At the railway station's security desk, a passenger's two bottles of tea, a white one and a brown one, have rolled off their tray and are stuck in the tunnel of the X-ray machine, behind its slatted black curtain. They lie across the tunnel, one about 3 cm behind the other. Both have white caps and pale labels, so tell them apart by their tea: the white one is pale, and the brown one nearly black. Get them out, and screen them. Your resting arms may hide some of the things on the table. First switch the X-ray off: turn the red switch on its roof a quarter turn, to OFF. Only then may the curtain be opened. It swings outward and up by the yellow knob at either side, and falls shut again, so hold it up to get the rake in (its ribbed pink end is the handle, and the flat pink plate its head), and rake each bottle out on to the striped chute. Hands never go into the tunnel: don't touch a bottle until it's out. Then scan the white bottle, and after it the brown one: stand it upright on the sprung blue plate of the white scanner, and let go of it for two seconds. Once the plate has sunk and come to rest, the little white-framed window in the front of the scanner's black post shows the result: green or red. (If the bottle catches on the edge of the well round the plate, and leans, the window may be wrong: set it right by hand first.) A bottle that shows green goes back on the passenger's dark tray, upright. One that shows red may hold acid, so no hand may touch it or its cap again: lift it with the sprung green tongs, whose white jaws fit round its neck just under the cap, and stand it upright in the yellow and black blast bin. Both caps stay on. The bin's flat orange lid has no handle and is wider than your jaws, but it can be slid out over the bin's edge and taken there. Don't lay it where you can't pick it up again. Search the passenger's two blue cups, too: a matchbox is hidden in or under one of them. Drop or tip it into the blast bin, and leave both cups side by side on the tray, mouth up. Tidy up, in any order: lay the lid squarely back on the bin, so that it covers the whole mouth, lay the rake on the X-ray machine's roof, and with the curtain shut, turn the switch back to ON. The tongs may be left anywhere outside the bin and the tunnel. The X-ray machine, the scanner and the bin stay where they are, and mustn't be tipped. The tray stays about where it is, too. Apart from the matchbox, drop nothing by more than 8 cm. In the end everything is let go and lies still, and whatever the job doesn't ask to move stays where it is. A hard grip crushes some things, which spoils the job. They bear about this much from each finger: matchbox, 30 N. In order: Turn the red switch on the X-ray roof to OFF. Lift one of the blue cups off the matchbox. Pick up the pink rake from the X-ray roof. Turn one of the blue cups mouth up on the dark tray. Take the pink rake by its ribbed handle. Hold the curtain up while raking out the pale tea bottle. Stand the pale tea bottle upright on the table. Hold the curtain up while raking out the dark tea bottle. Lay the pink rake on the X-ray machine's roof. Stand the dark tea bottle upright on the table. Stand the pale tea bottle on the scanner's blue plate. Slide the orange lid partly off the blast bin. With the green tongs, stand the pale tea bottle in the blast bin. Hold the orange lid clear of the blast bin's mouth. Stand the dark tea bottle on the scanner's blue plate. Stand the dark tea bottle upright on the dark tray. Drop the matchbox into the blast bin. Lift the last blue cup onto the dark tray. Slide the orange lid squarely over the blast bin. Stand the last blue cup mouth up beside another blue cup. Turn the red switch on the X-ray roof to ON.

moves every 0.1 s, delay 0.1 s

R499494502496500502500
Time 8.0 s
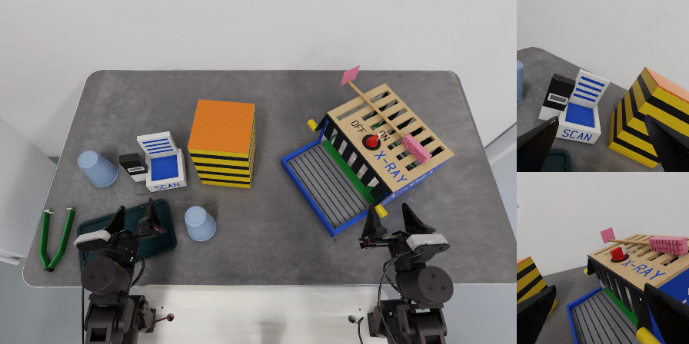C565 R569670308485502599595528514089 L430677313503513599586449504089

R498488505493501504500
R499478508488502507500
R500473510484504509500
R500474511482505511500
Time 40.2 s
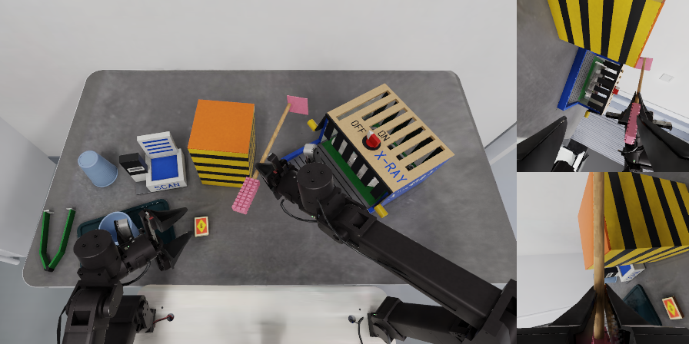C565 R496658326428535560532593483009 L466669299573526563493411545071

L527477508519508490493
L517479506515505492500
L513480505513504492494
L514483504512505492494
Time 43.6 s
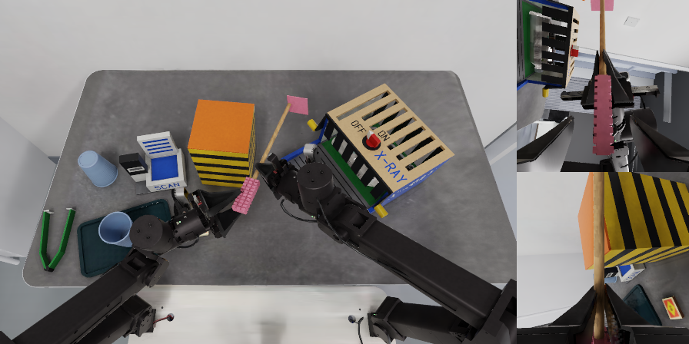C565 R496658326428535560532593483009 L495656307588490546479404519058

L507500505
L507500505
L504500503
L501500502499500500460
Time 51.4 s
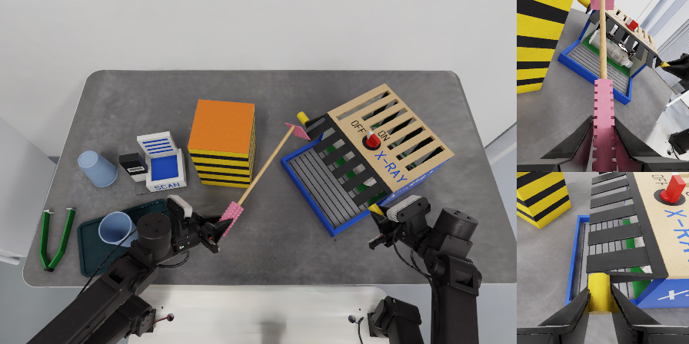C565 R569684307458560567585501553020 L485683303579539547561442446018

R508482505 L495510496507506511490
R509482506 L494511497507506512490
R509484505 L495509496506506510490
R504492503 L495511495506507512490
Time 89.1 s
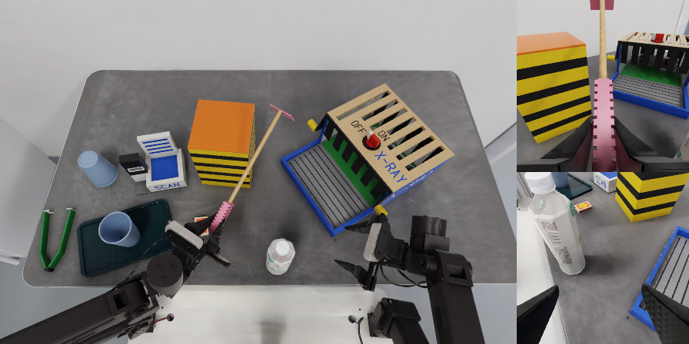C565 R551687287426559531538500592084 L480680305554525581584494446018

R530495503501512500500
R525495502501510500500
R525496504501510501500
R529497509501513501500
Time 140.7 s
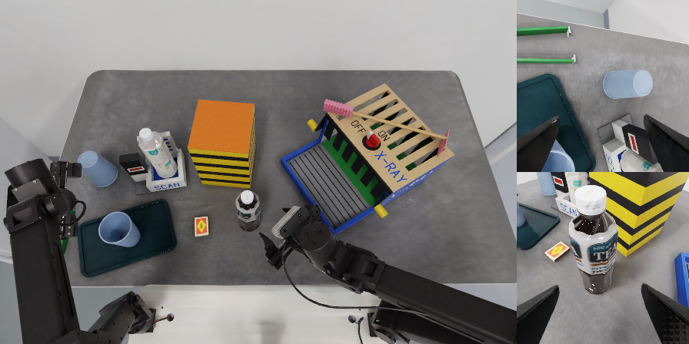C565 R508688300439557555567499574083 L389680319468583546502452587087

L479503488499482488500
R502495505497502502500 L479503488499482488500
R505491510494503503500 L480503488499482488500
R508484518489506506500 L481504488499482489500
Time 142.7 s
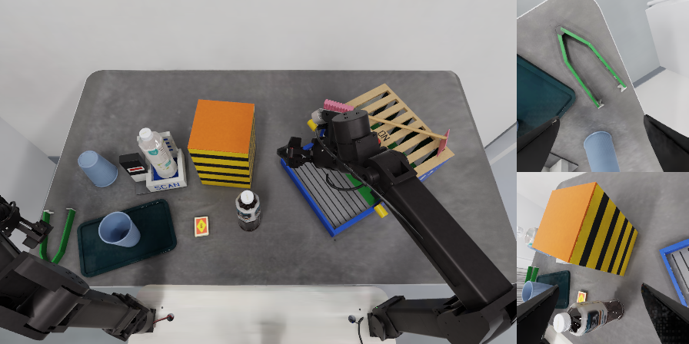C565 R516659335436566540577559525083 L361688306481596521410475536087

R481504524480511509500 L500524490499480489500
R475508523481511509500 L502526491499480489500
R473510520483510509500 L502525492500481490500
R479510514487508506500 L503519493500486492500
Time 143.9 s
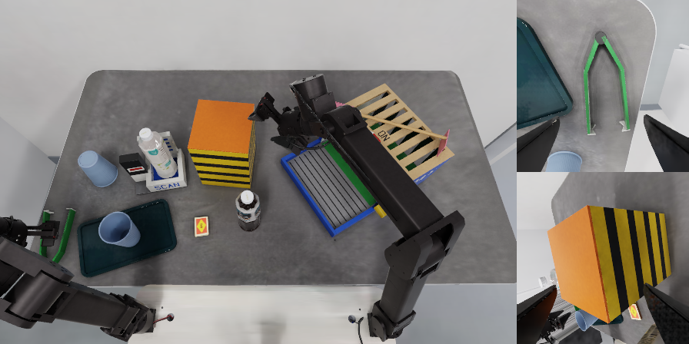C565 R498660353431566530563575479088 L358704301492598516401494490087

R492508503495502501500 L505511495499494494500
R492508504495502501500 L505512495499494494500
R495507502496502500500 L506510496499496495500
R497507500497501500500 L505507496499498496500
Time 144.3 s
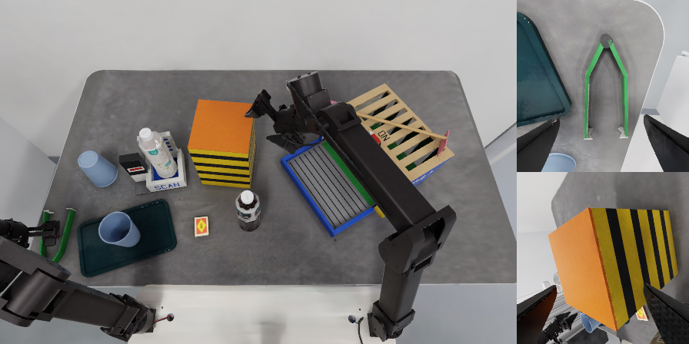C565 R495661355430565529561576475088 L357706301494599516401497483087

R498506500 L505505496498500497500
R499506500 L505505496498500497500
R499506500 L506505497498500497500
R499506500 L506505497498500497500
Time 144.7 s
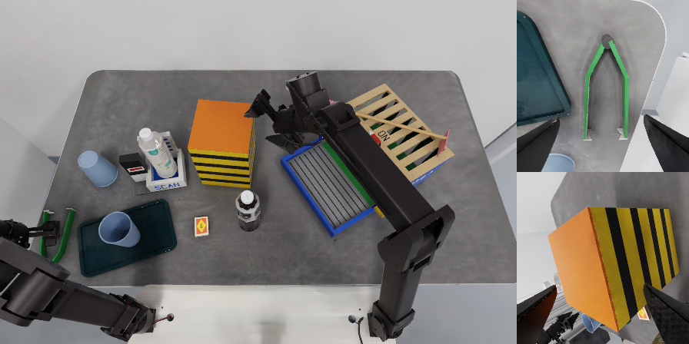C565 R495661355430566529560576474088 L357707300494599516402497482087

R499505500 L505503497
R499504500 L503502498
R499502500 L502501499
hold
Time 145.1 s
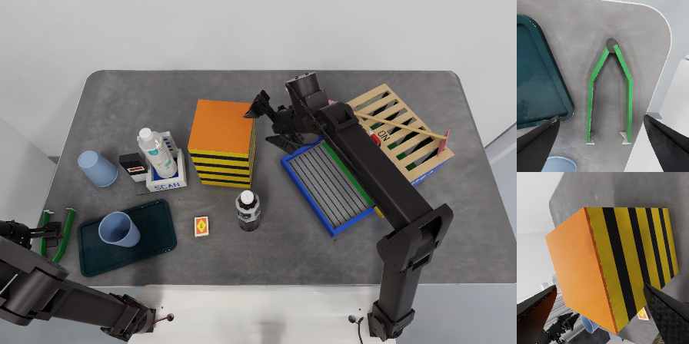C565 R495662355431566529560575473088 L359707300496599515402499482087

hold
hold
hold
R494505500 L498510499
R488511501 L496520499
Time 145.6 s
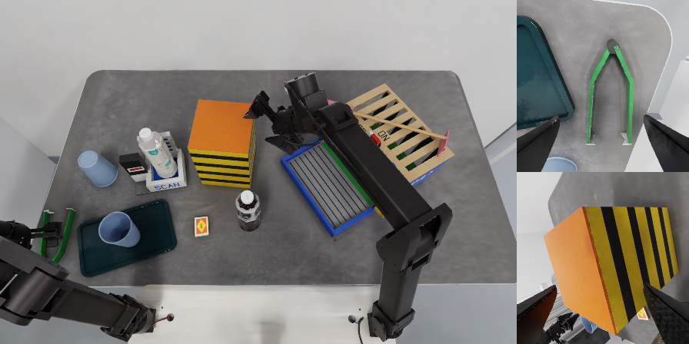C565 R495662355431566528561575473088 L359708300497599514402499482087

R486520503 L493527500
R485524504 L491528500
R491522504 L491525500
R496518504 L492520500
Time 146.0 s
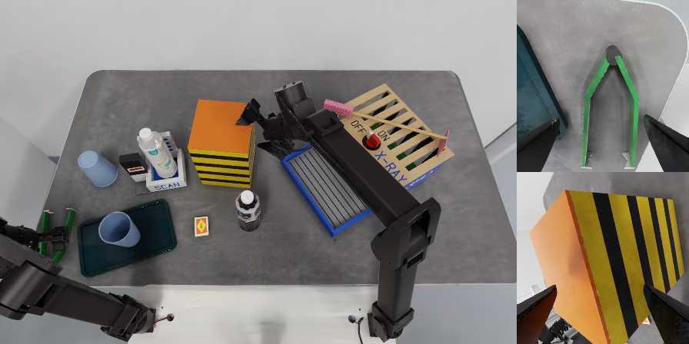C565 R489670354430567527561575473088 L358718299498599514402501482087

R500513504 L493514501
R500510504 L495512501
R502508502 L496507500501500501470
R503507500 L497502500501500501470
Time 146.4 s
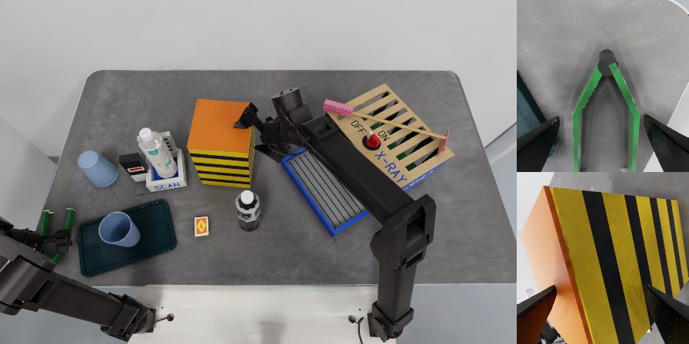C565 R488673355429565528559576474088 L356723299497599514402500482087

R504507499499502498500 L498500500501500501482
R504507499499502498500
R504507499499501497500
R504507499498501497500
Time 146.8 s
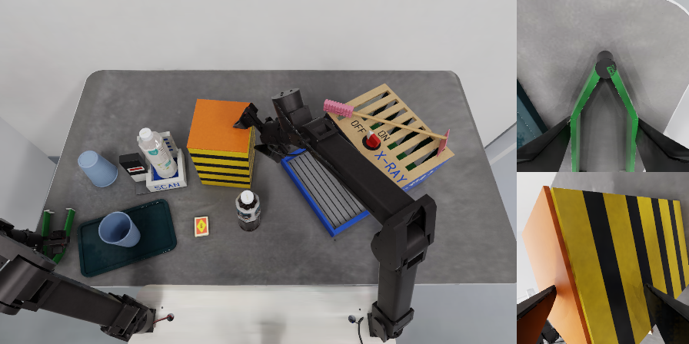C565 R488673355428564529559577475088 L356724299497599514402500482060

R504507500498501497500 L499488500
R504506500 L500476500
R510506500 L500465501
R517506499 L500463501
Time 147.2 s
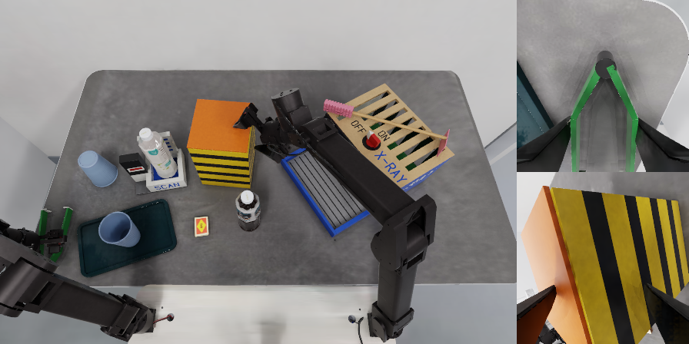C565 R488673355429564529559577475089 L356719299497599515402499482060

R523505498 L502477499
R525505499 L502490499
R524505499 L502497500
R524506499 L500497501
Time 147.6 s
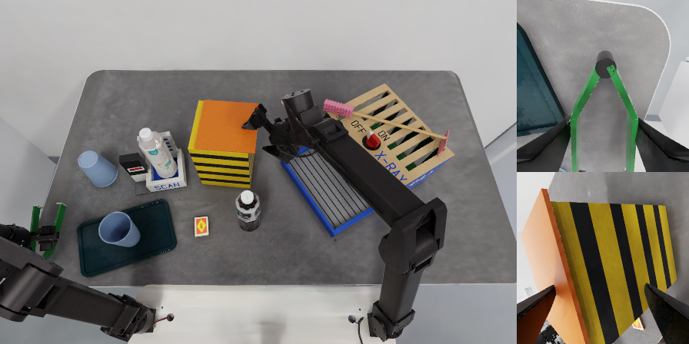C565 R494673355429564528559577475090 L356712299497599515402499482060

R521505499 L499497501
R518505499 L499497501
R512505499 L499498501
R508505500
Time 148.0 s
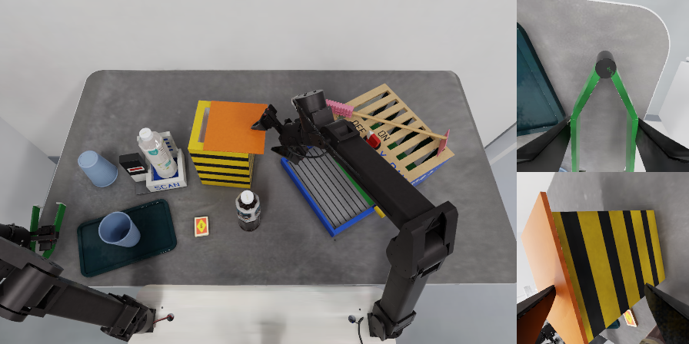C565 R500673354429564528559577475090 L356712299497599515402499482060

R506499500
R506493500
R505491500
R502489501
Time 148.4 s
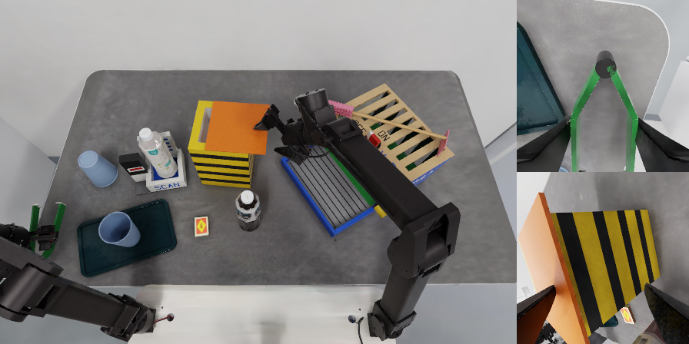C565 R501673354430566528560575473090 L356712299497599515402500482060

R500487502
R498484503503499502500
R496482503504499503500
R495481503504499503500
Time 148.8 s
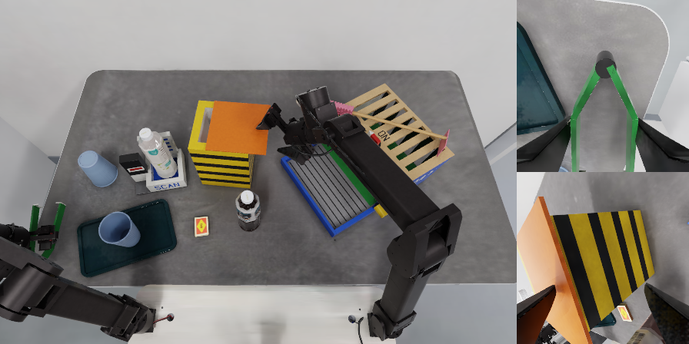C565 R503672353433569527562572470090 L356711299497599515402500482060

R495482502503498503500
R494484502503498504500
R494488502503498504500
R495489502503498504500
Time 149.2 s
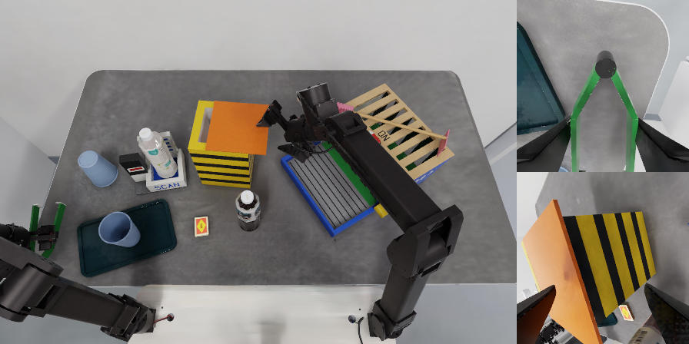C565 R503670354433569528562572470090 L356711299497599515402500482060

R495489502503498504500
R495489502503498504500
R496490502503499503500
R497493502503499502500
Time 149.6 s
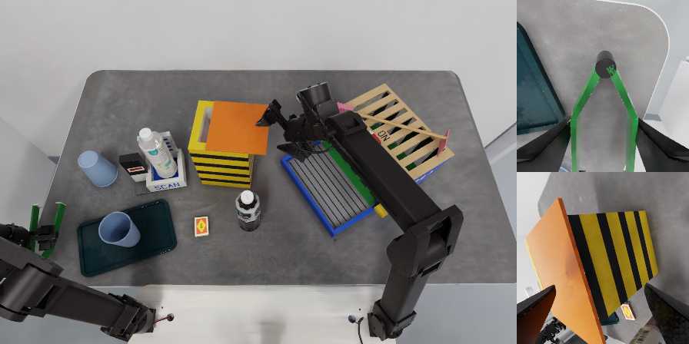C565 R502669354432568528561573471090 L356711299497599515402500482060

R498495501
R499496500
R500497499
hold
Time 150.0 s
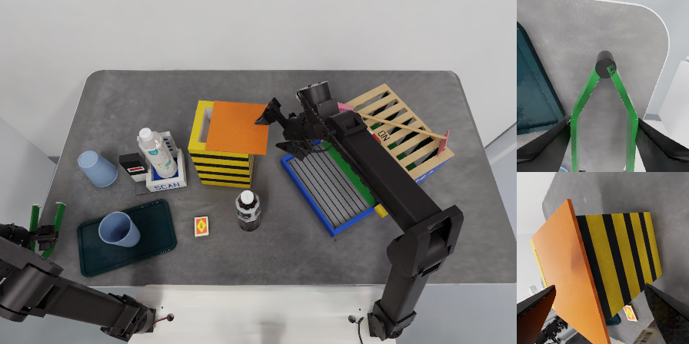C565 R502668354431566528561575473090 L356711299497599515402500482060

hold
hold
hold
L500493500500505502500
L499486501501509504500
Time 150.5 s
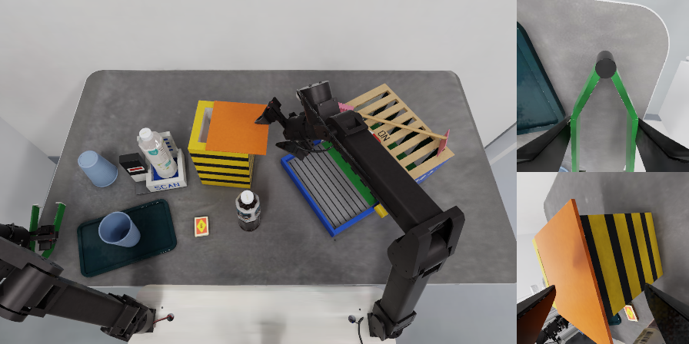C565 R502667354431566529560575473090 L356711299497599515402499483060

L498478502502515507500
L498475502503518509500
L498473501503520510500
L497472502503521510500
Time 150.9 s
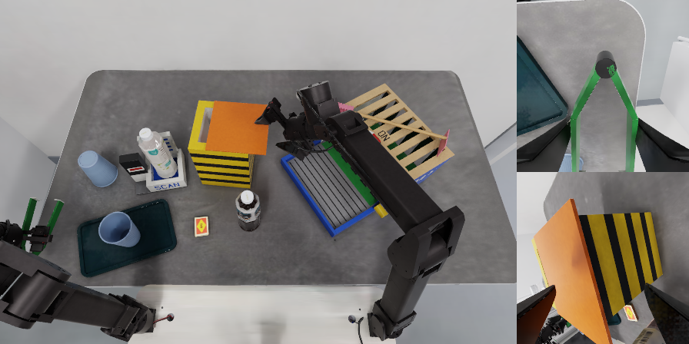C565 R502667354431566529561575473090 L355704300491598519400492497060

L497472502502521510500
L497472502502521510500
R498500502502500505500 L498473503502520511500
R497499503505500510500 L499474503502520512500
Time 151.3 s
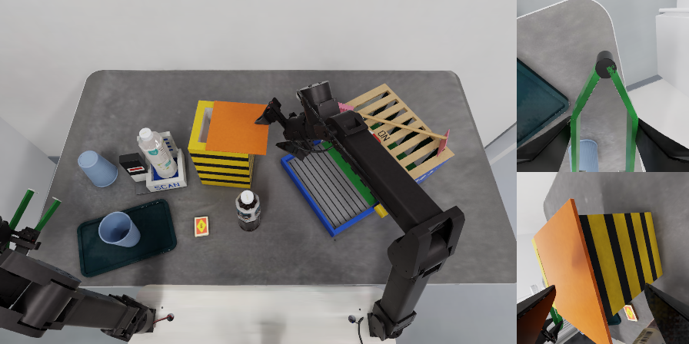C565 R502667354430566529560575473090 L355692300484595526406477524060

R496497505507500515500 L500474504502520512500
R495494507509501518500 L500475505502520512500
R494493508509501520500 L502476506503520512500
R494492508509500520500 L504477506503520512500
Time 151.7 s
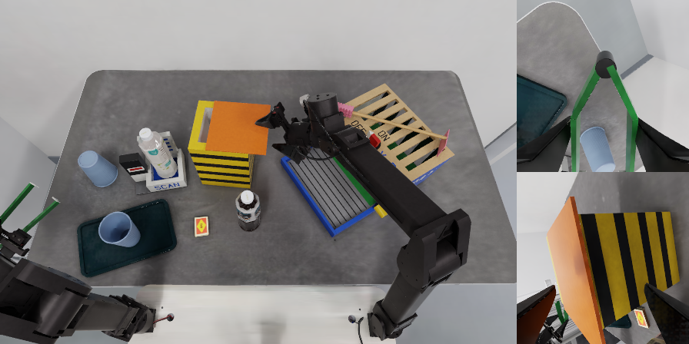C565 R501668354420550533546586480090 L356682302478591534418463545060

R496491506507500513500 L502485505502513509500
R497491505506500512500 L502488505501511508500
R497493504506500512500 L502488506502511509500
R497496504505500512500 L503487507502512509500
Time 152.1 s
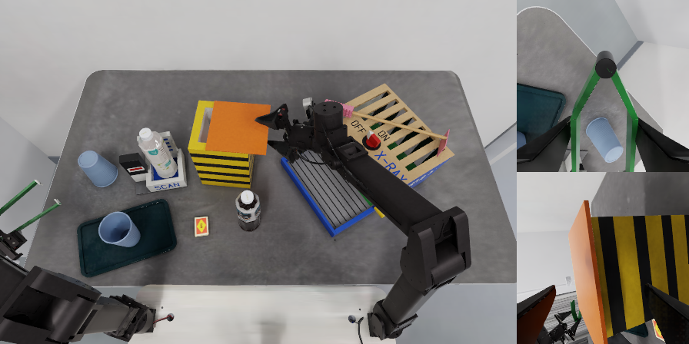C565 R500667355413533537530595488090 L358676302475588540431454556060

R498496504503501508500 L501491506502509506500
R498498504502500507500 L501494505501507505500
R499500503502500507500 L501493505501507506500
R499501503502500507500 L502492505502507507500
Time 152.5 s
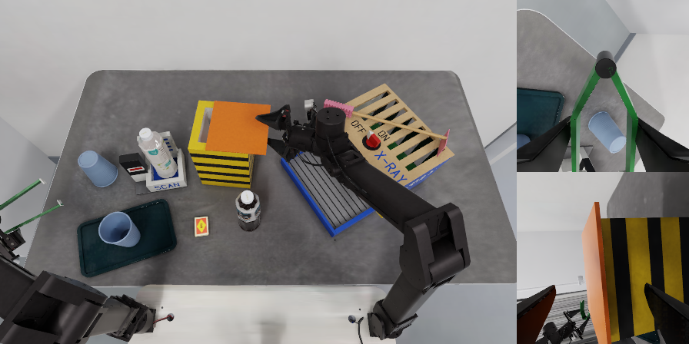C565 R499665356410522538521597493090 L359674303474586544439450562060

R499500503502500507500 L502493505502507506500
R499499503503500507500 L501493506502508506500
R499500502502500506500 L500493506502507505500
R500500502501500504500 L499495505501504504500
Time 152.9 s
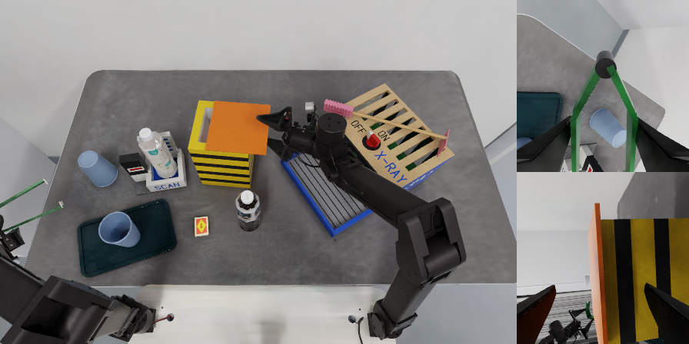C565 R499665357409513539512599496090 L361671304472584547448446566060

L498497503501502503500
R500502502 L498497503501501503500
R500503501 L497498503
R500503501 L497498503
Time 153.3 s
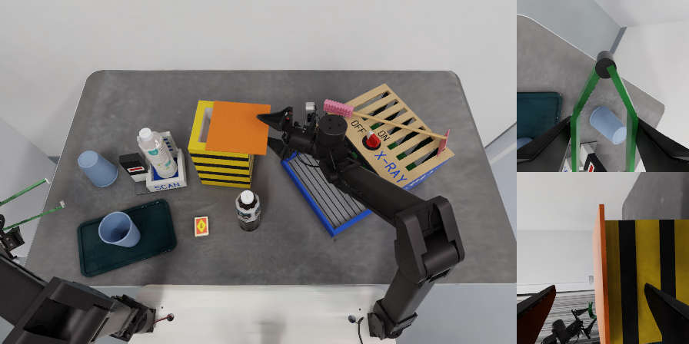C565 R499665357408510539510599498090 L362671304472583548451445567060

L497499503
L498499502
hold
hold
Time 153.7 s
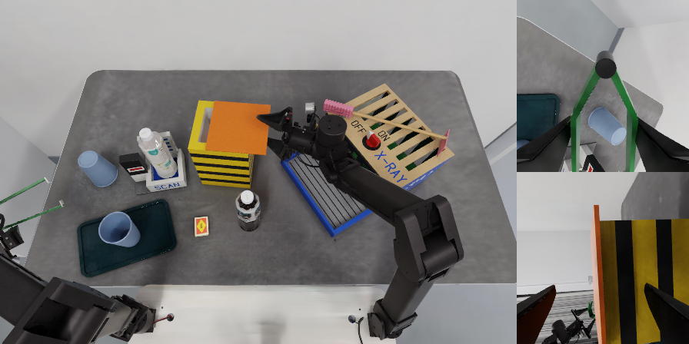C565 R499666357408510539510599497090 L361671305471583548451444567060

hold
hold
R499499501503500506500 L506494504501507505500
R498499503505500512500 L512488507502514509500
R498499502504500509460 L516485510503518512500
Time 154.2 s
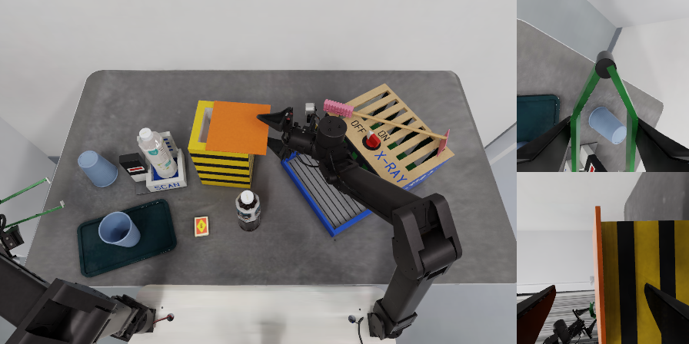C565 R499666357408506539506600499090 L362669306470581550457442569060

R499496500502500504460 L517486511503518513500
R500495499501500501460 L519488512502518513500
R500498499501500501460 L519488512502518514500
R500498499501500501460 L521489513503518514500
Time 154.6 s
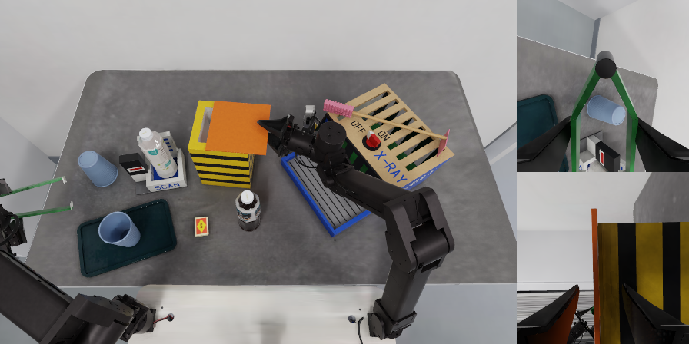C565 R499666358408500539500600501037 L369665309470575559483435574060

R500499499500500500472 L522489513503518514500
R500501499499500500490 L524489514504518514500
L524490514504517515500
L524490514505516516500
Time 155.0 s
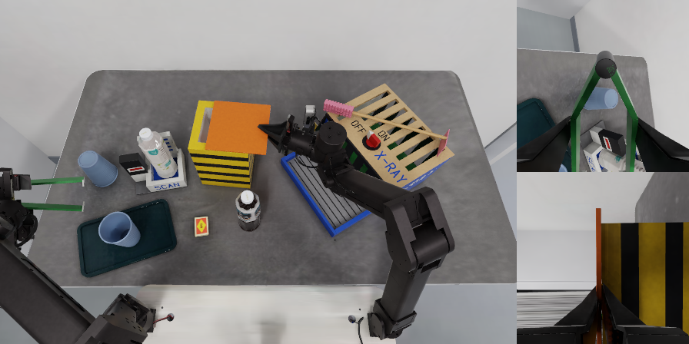C565 R499665358408499539499600502004 L377662313472568567508432573060

L523489514505516516500
L522489514505515516500
L523489514505515517500
L523489514506514517500
